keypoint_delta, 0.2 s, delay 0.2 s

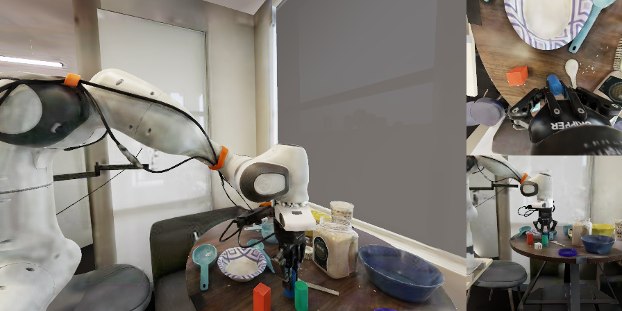R 138 354 451, 1 100 0, 71 -1 70, 30. Camera 400, 0 7 100, 100 2 0

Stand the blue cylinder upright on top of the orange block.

R459424479519500520476501478
